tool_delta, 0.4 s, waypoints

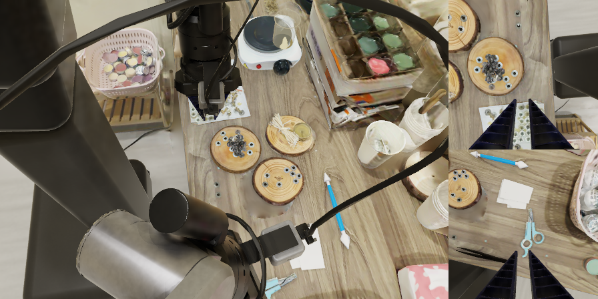R 43 576 86, 39 90 17, 40 0 -92, 18. L -27 624 406, 2 95 -32, -100 0 -8, 20. Camera 682, 0 88 47, 100 0 0

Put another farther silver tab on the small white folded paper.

R500500500500500500501 L599496544500499502499
